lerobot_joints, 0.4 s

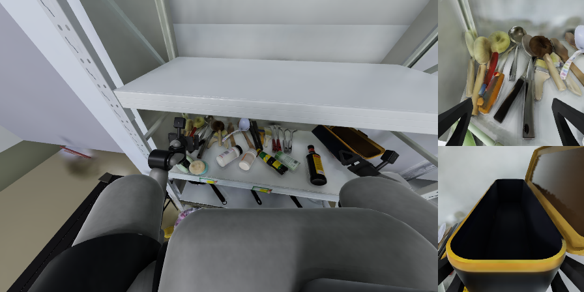R joints 25 28 56 -103 55 33 -37, 440 -558 112, 99 -2 -13, -8 -87 -48, 78. L joints 21 23 9 -150 23 56 1, 523 205 158, 90 -14 -41, -14 -99 1, 89. Torso joints 600. Base. Camera 65 59 563, 70 -1 -72, -1 -100 0
{"right_j1.pos": 24.6, "right_j2.pos": 27.6, "right_j3.pos": 55.9, "right_j4.pos": -103.1, "right_j5.pos": 55.2, "right_j6.pos": 32.6, "right_j7.pos": -36.8, "right_grip.pos": 87, "left_j1.pos": 21.4, "left_j2.pos": 22.8, "left_j3.pos": 9.0, "left_j4.pos": -149.6, "left_j5.pos": 23.0, "left_j6.pos": 56.1, "left_j7.pos": 0.9, "left_grip.pos": 99, "t1.pos": 600.0, "forward.pos": 0.0, "left.pos": 0.0, "turn_left.pos": 0.0}

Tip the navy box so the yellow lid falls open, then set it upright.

{"right_j1.pos": 27.6, "right_j2.pos": 28.5, "right_j3.pos": 51.1, "right_j4.pos": -103.1, "right_j5.pos": 44.0, "right_j6.pos": 17.0, "right_j7.pos": -37.7, "right_grip.pos": 42, "left_j1.pos": 21.4, "left_j2.pos": 22.8, "left_j3.pos": 9.0, "left_j4.pos": -149.6, "left_j5.pos": 23.0, "left_j6.pos": 56.1, "left_j7.pos": 0.9, "left_grip.pos": 99, "t1.pos": 600.0, "forward.pos": 0.0, "left.pos": 0.0, "turn_left.pos": 0.0}
